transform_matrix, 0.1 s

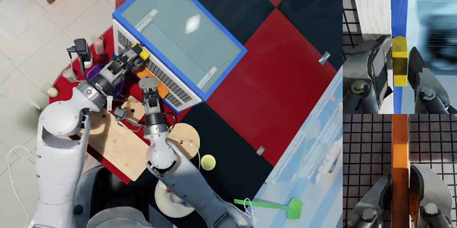R 477 -75 170, 98 18 0, 0 0 100, 15. L 521 -35 296, 74 -67 1, 1 3 100, 13. Camera 297 3 846, 10 -22 -97, -2 -97 22
right matrix: -0.178 -0.001 0.984 0.477 0.984 -0.005 0.178 -0.075 0.005 1.000 0.002 0.170; gripper: 0.015
left matrix: 0.674 0.015 0.738 0.521 0.738 0.032 -0.674 -0.035 -0.034 0.999 0.011 0.296; gripper: 0.013

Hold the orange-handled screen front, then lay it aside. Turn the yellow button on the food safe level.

right matrix: -0.176 -0.001 0.984 0.477 0.984 -0.004 0.176 -0.075 0.004 1.000 0.002 0.170; gripper: 0.000
left matrix: 0.668 0.015 0.744 0.523 0.744 0.026 -0.668 -0.032 -0.030 1.000 0.006 0.295; gripper: 0.038
